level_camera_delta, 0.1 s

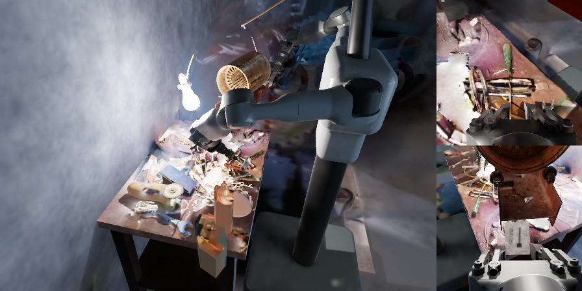R 307 652 1606, -46 70 -54, -78 -2 63, 39. L 80 840 1114, 53 74 41, 64 -3 -77, 24. Camera 925, 0 57 82, 100 0 0

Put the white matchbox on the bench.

R542536468500507498489 L500500500500500500499
